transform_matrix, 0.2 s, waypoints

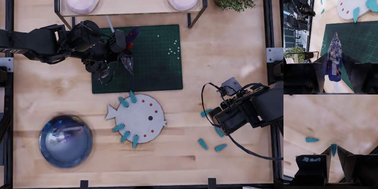R -109 -282 37, 0 0 -100, 48 -87 0, 14. L 48 47 75, -4 -75 -66, -27 64 -72, 33. Camera -115 -5 844, 6 0 -100, -2 -100 0
right matrix: 0.875 0.485 -0.003 -0.109 0.485 -0.875 0.003 -0.282 -0.001 -0.004 -1.000 0.037; gripper: 0.014
left matrix: -0.961 -0.275 -0.043 0.048 -0.149 0.640 -0.754 0.047 0.234 -0.718 -0.656 0.075; gripper: 0.033

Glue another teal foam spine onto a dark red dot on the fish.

right matrix: 0.838 0.530 0.128 -0.102 0.511 -0.845 0.157 -0.173 0.192 -0.066 -0.979 0.061; gripper: 0.008
left matrix: -0.962 -0.271 -0.044 0.048 -0.146 0.639 -0.755 0.047 0.233 -0.720 -0.654 0.075; gripper: 0.000
